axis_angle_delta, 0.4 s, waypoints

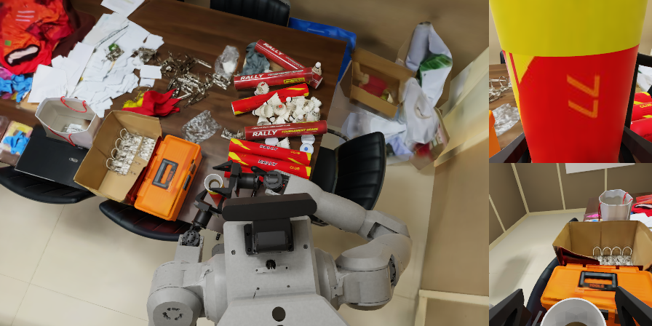R 349 145 421, 17 98 -13, 97 -18 -13, 77. L 343 152 249, 87 -49 -4, -49 -87 0, 67. Camera 42 51 1575, 30 -1 -95, -6 -100 -1

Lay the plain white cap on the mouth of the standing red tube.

right position: 7.5 -4.7 0.1; rotation: -0.38 0.66 -0.65 15.2; gripper: 8.2
left position: 0.0 0.0 0.0; gripper: 6.0
